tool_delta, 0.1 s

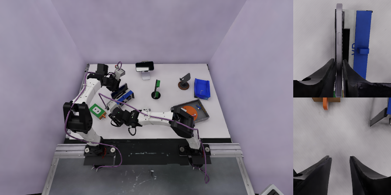R -191 857 359, -60 65 46, 60 -1 80, 29. L -201 798 556, 45 78 42, 72 -4 -69, 10. Camera 951, 0 85 52, 100 0 0

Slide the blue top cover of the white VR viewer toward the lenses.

R495499504500498499501 L502498497503502500490
